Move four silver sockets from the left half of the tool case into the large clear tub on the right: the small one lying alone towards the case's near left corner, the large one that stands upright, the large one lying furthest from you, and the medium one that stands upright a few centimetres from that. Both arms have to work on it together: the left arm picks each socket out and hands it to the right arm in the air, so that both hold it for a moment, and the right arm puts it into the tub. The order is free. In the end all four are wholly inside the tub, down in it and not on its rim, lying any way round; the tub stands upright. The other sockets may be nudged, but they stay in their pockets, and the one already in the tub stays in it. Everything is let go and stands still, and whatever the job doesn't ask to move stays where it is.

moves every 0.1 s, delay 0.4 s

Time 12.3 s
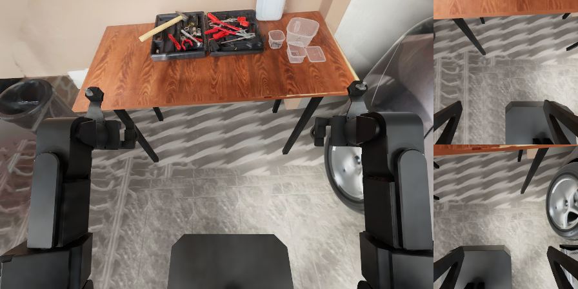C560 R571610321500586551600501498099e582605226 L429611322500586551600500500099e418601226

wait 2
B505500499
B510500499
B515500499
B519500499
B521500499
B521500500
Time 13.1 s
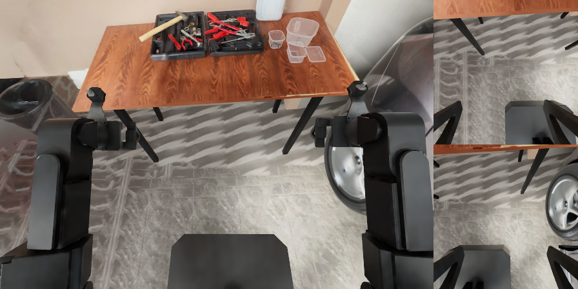C560 R571610320500586551600501499099e583605226 L430610322500586551600500499099e418601226

B521500500
B521500499
B521500499
B521500499
B521500500
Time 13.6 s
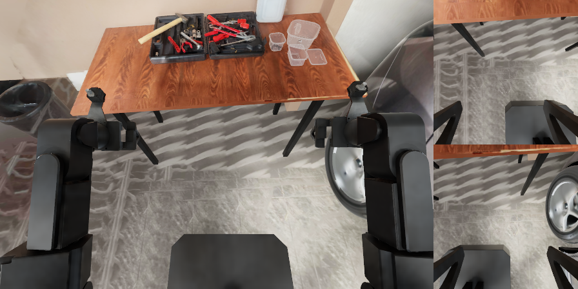C560 R573609322500586551600501499099e585603227 L432609323500586551600500499099e419600227

B521500500
B520500499
B520500499
B520500499
B521500499
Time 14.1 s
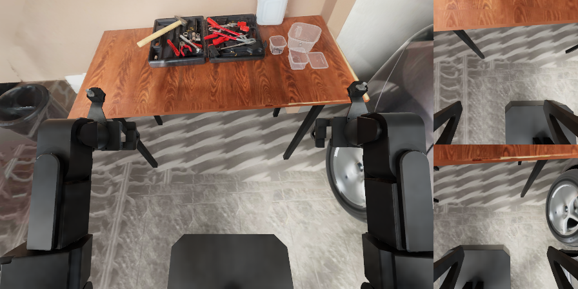C560 R571612320500586551600501499099e583606225 L430612322501586551600500498099e417603226

B521500499
B521500499
B521500499
B521500499
B521500499
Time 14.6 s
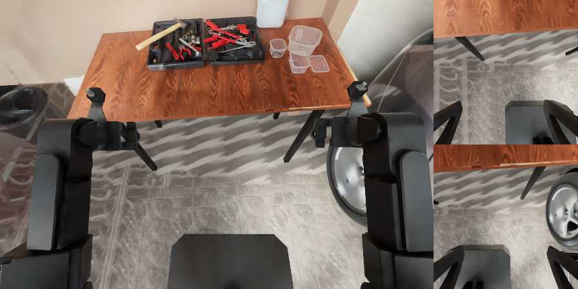C561 R574610320500586551600501500099e587604226 L433610321500586551600500499099e421601224

B521500499
B521500500
B521500500
B520500499
B520500499
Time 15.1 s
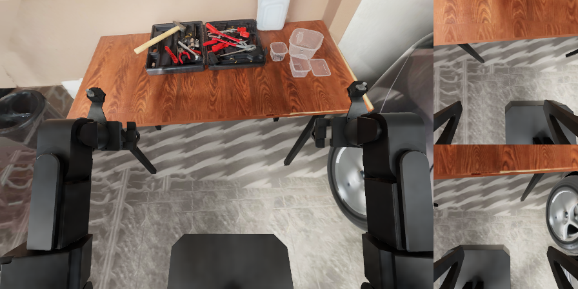C561 R571613319500586551600501500099e583608224 L430614320500586551600500499099e418604223

B520500499
B521500499
B521500499
B521500499
B521500499
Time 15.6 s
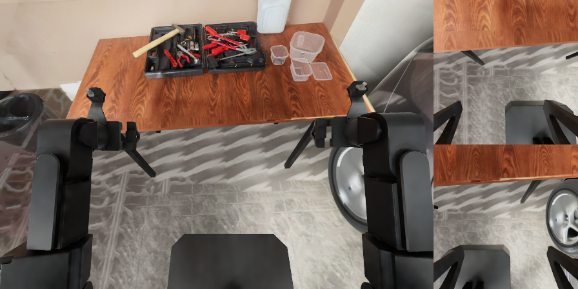C561 R572613318500586551600501499099e584607224 L431613319500586551600500499099e418603223

B521500499
B521499499
B521499499
B521499499
B521499500
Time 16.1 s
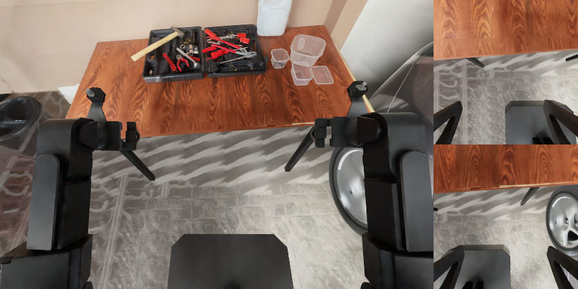C561 R571610318499586551600501500099e584605224 L429611318500586551600500500099e418601222

B520499499
B520499499
B520500499
B521500499
B521500499
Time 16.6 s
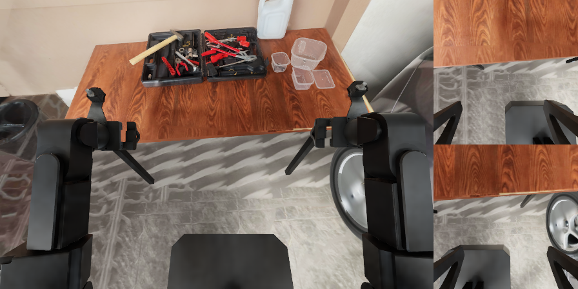C561 R572612323499586551600501500099e584606228 L430612323500586551600500500099e419602226

B521499499
B521499500
B521499499
B521499499
B521499499
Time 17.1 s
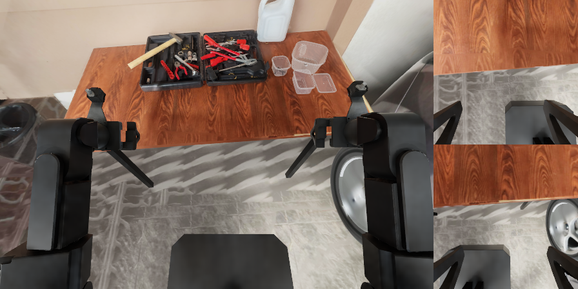C561 R574607321500586551600501499099e585601226 L432607323501586551600500499099e420598226

B521499499
B521499499
B520500500
B520500500
B520500499
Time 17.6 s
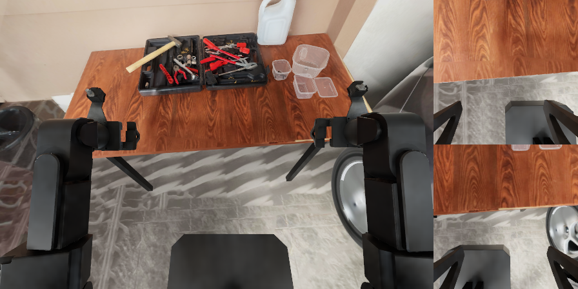C560 R570612319500586551600501500099e582606224 L429612320500586551600500499099e417603224

B521499499
B521499499
B521499499
B521499499
B521499499
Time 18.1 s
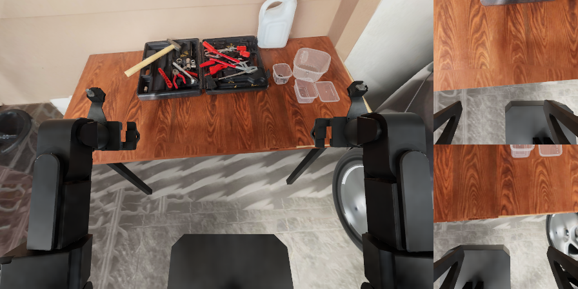C560 R572610324499586551600501501099e585604229 L430610322499586551600500501099e419601226

B521499499
B521499499
B521499500
B521500500
B521500499
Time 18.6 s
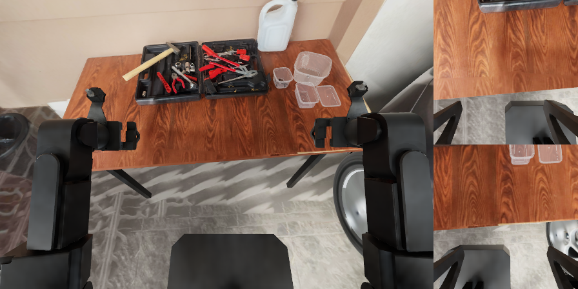C560 R573611320500586551600501499099e584605225 L431611321500586551600500499099e419602225

B521500499
B520499499
B520499499
B520499499
B521499499
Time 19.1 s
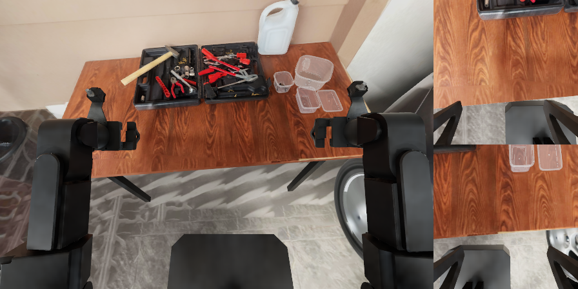C561 R569611317500586551600501499099e580606222 L427611319501586551600500498099e414602222

B521499499
B521499500
B521499499
B521499499
B521499499
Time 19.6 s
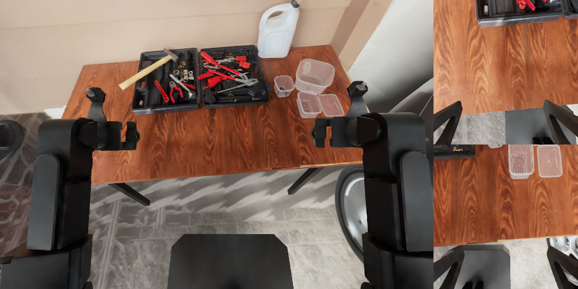C561 R570611319500586551600501499099e581605224 L428611322501586551600500498099e415601225

B521499499
B521500499
B521500499
B521500499
B520499499
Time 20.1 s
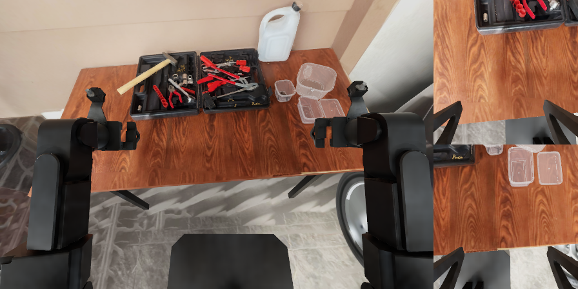C562 R571612318500586551600501499099e583607223 L430613319500586551600500499099e417603223

B520499499
B520499500
B521499500
B521499499
B521499499
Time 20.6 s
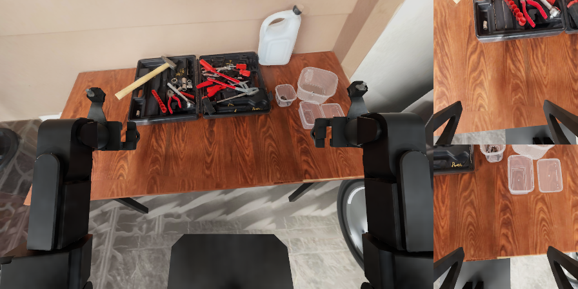C561 R572612317500586551600501499099e584606222 L431612318500586551600500499099e418603222

B521499499
B521499499
B521499499
B521500499
B521500499
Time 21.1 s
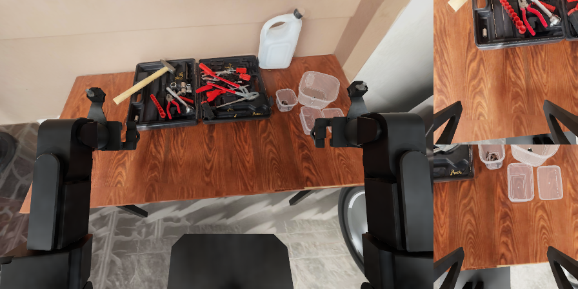C561 R571610319500586551600501500099e583604224 L429610320500586551600500499099e417601223

B521500500
B521499500
B521499499
B520499499
B520499499
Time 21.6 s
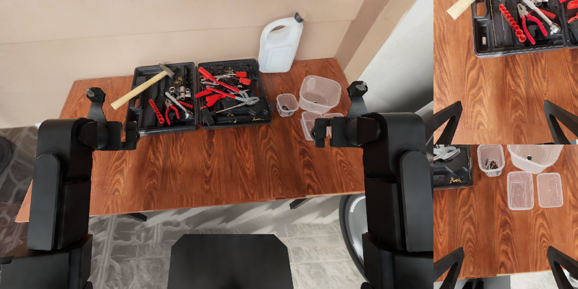C560 R573613319500586551600501500099e585607224 L431613319500586551600500499099e419604223

B520499499
B521499499
B521499499
B521499499
B521499499
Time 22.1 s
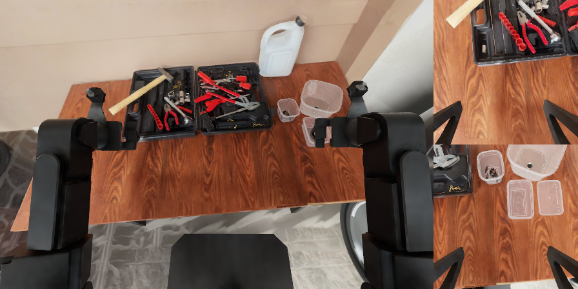C561 R573607315500586551600501498099e584601220 L432607318501586551600500497099e418597222

B521499499
B521499500
B521499500
B521500499
B521500499
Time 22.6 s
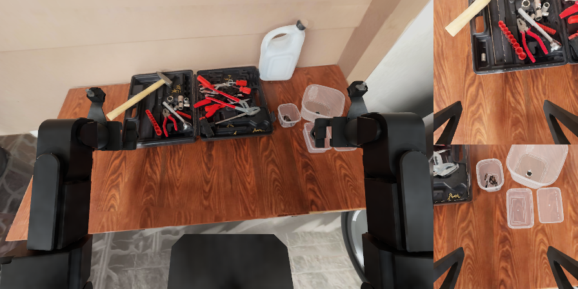C560 R570610321500586551600501499099e582605226 L429611322500586551600500499099e416601226

B521500499
B520499499
B520499499
B520499499
B521499499
